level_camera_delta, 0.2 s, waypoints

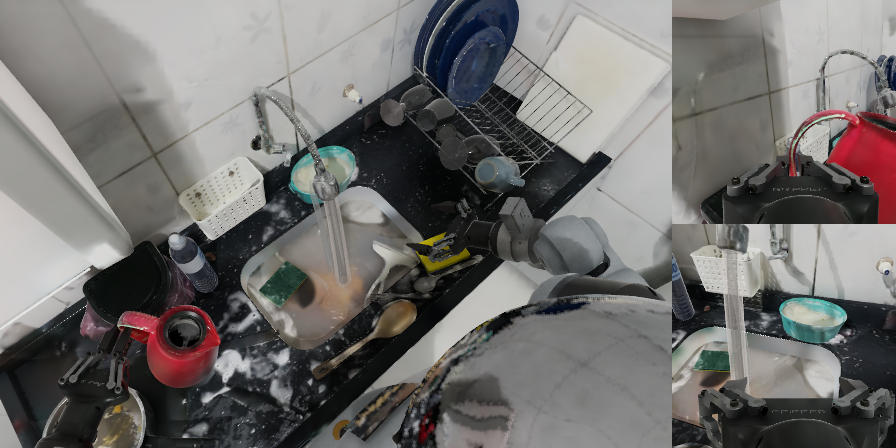R 169 818 423, -67 59 45, 56 1 83, 102. L -324 686 186, 12 21 97, 99 8 -14, 11. Camera 985, 0 89 46, 100 0 0

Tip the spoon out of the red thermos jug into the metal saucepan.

L483494483500492517489
